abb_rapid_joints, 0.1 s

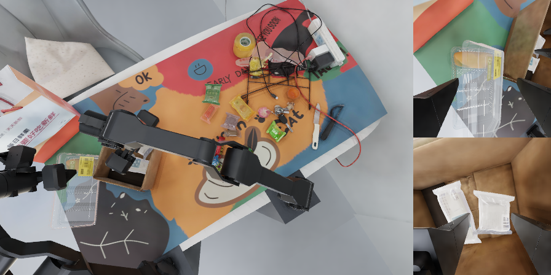R joints 43 140 131 -71 0 12, 377 122 60, 13 12 -98, 51 -86 -3, 61. L joints 24 125 117 -87 22 50, 391 334 119, 6 -38 -92, -44 -84 31, 86. Camera 153 1 751, 19 -11 -98, -50 -87 0
T_ROB_R: MoveAbsJ [42.8,140.3,131.0,-70.7,0.1,12.3], vmax, fine, tool0;
T_ROB_R: g_MoveTo 60.9;
T_ROB_L: MoveAbsJ [23.9,125.4,116.8,-87.3,21.7,50.4], vmax, fine, tool0;
T_ROB_L: g_MoveTo 86.0;

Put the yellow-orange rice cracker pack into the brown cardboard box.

T_ROB_R: MoveAbsJ [42.8,138.6,129.8,-70.3,0.1,12.3], vmax, fine, tool0;
T_ROB_R: g_MoveTo 61.0;
